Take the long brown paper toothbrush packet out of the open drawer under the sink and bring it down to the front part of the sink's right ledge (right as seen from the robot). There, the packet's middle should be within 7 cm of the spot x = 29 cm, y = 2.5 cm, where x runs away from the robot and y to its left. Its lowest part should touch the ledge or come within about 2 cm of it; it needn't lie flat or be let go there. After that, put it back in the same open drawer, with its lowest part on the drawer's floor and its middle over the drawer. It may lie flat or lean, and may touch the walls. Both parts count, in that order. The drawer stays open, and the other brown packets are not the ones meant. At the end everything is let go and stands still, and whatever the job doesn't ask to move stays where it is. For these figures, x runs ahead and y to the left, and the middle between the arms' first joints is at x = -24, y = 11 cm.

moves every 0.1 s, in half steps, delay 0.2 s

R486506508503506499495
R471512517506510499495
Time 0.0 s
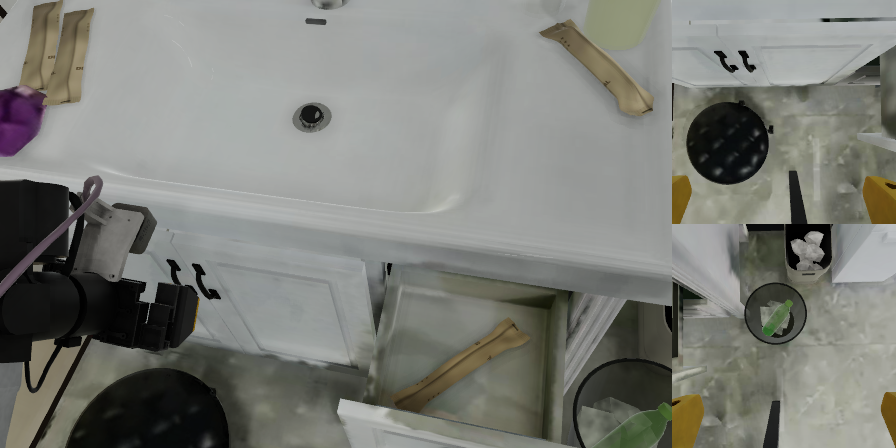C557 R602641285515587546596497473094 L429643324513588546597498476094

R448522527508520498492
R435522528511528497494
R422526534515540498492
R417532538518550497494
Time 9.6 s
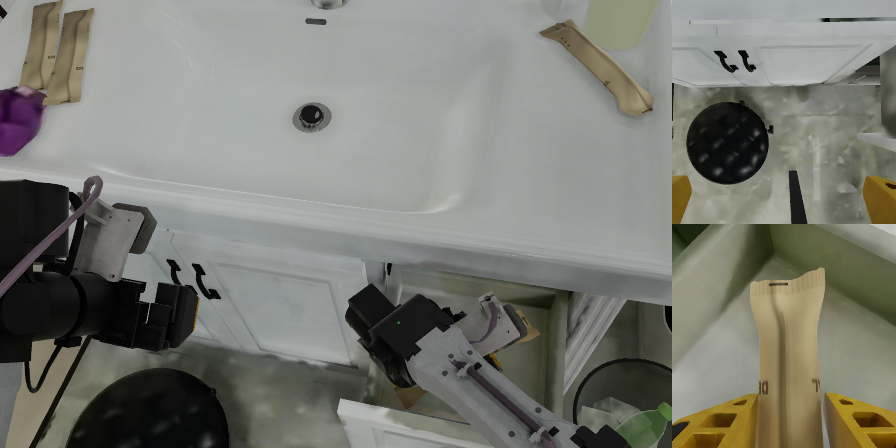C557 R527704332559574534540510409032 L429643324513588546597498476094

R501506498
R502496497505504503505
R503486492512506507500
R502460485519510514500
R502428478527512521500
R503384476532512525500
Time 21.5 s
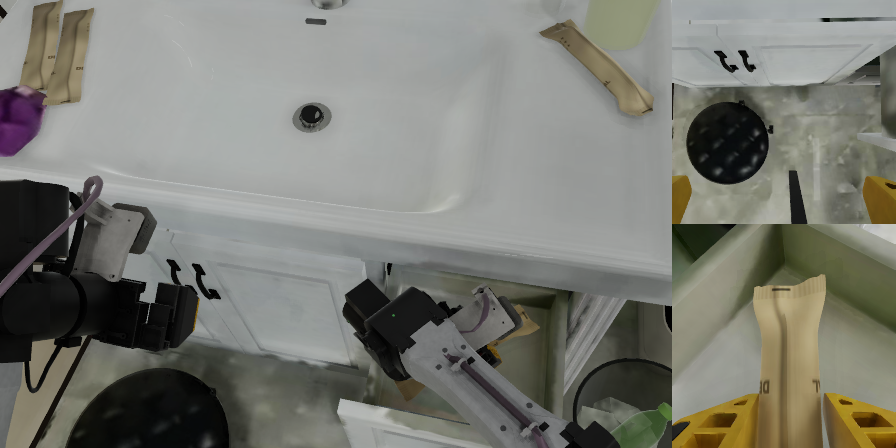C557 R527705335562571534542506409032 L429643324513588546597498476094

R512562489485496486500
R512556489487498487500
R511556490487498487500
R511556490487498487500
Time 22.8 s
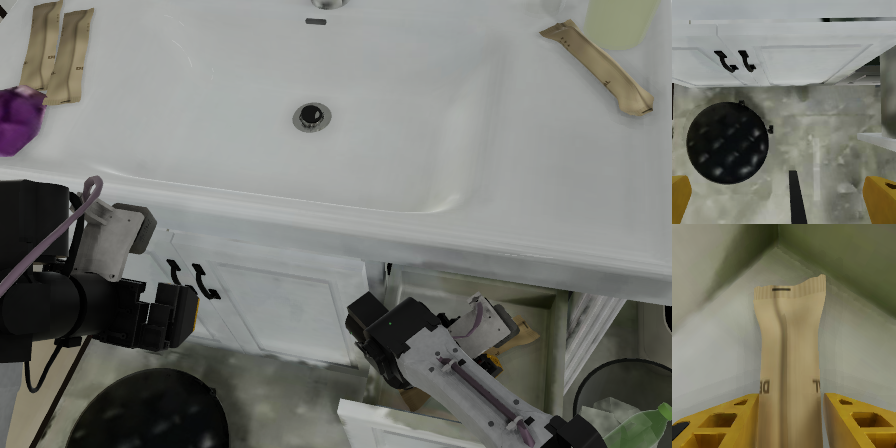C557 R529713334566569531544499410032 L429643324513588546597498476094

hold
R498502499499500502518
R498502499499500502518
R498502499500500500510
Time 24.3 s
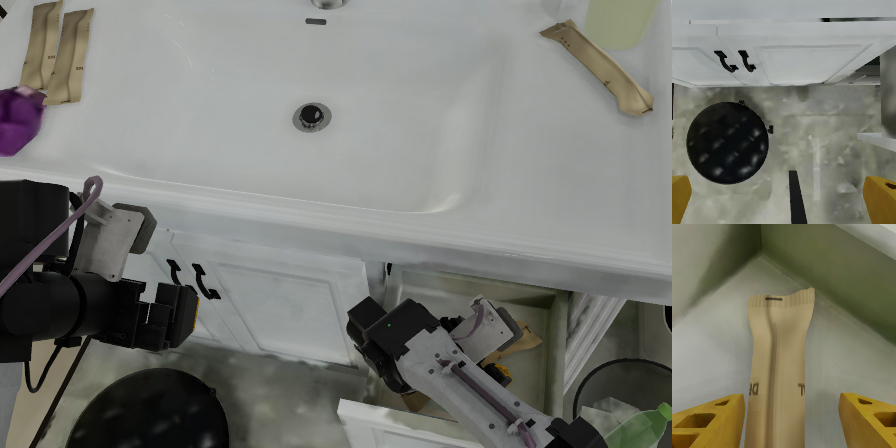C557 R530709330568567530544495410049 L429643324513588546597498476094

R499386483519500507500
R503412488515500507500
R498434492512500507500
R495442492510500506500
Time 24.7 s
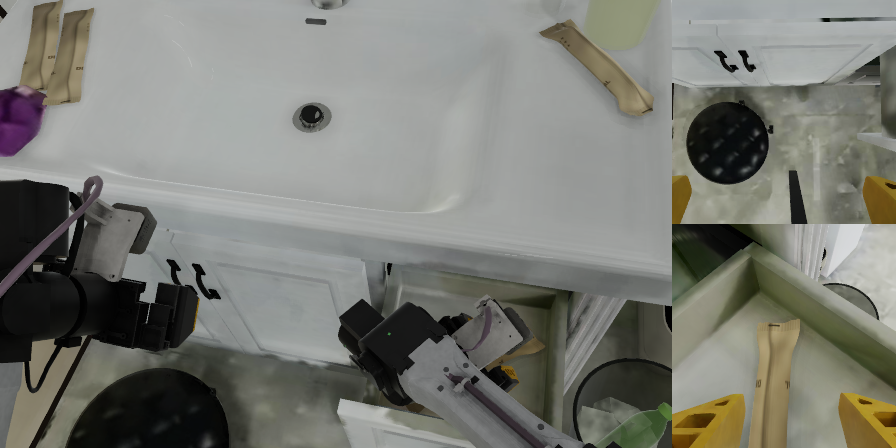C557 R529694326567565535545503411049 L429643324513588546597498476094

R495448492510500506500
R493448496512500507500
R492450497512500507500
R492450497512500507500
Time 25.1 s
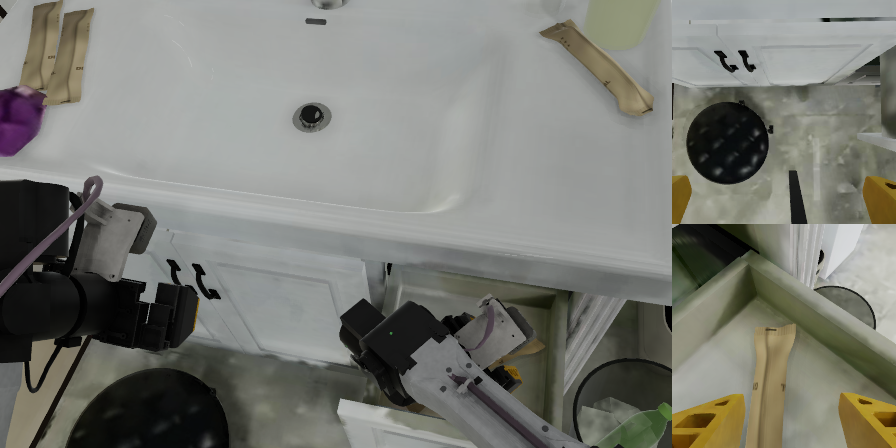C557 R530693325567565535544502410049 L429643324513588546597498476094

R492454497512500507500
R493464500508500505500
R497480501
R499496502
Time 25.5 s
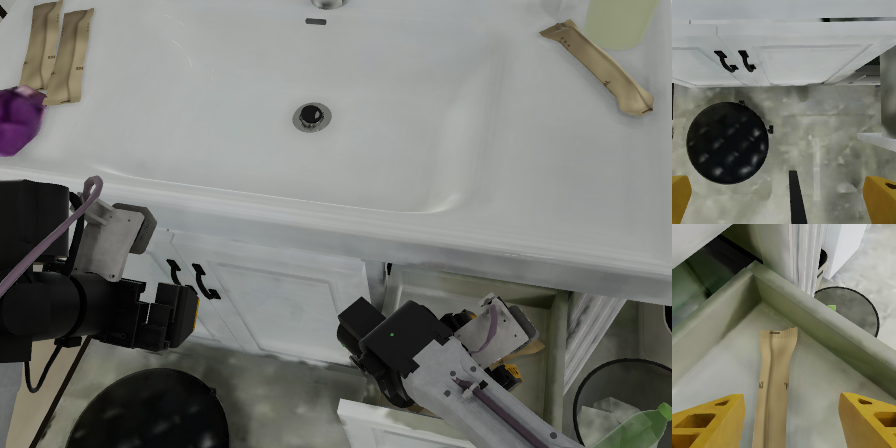C557 R529688325566565537544506411049 L429643324513588546597498476094

hold
hold
hold
hold
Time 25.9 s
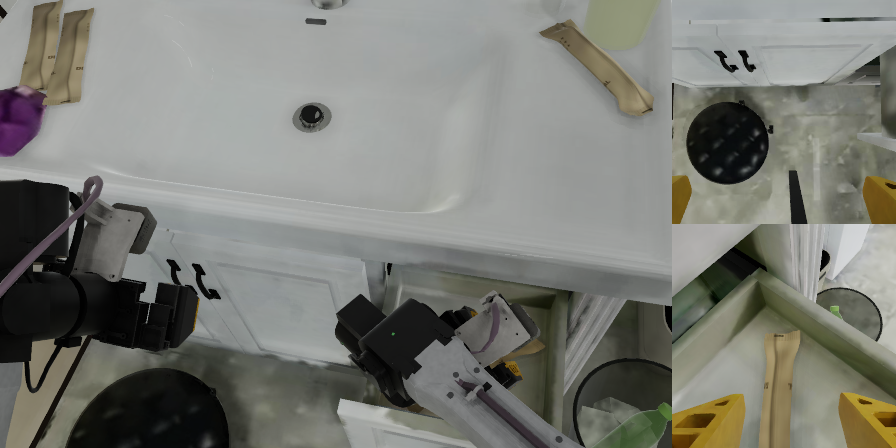C557 R529686325565565538544508411049 L429643324513588546597498476094

hold
hold
hold
hold
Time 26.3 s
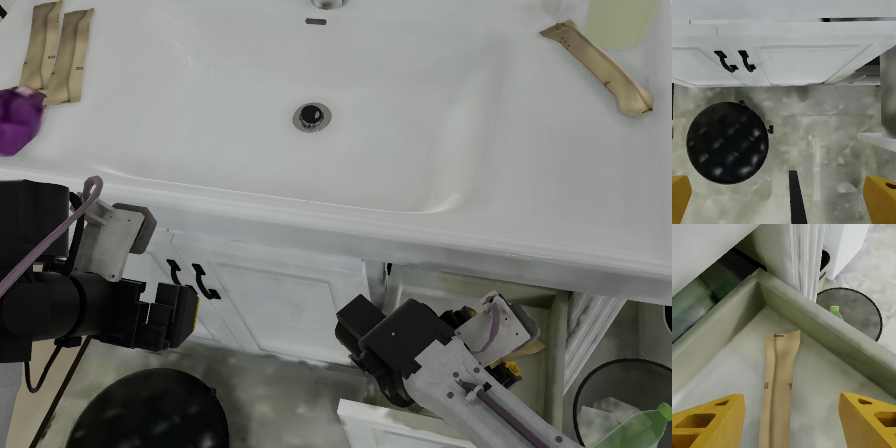C557 R529686325565565538544508411049 L429643324513588546597498476094

hold
hold
hold
hold
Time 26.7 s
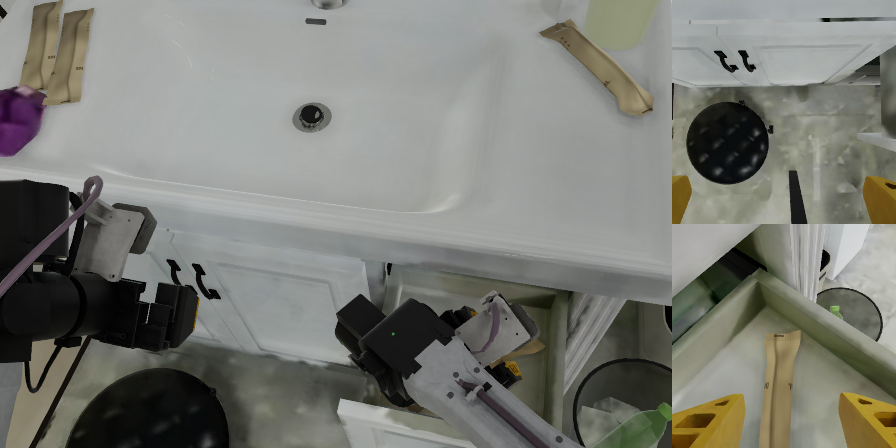C557 R529686325565565538544508411049 L429643324513588546597498476094

done
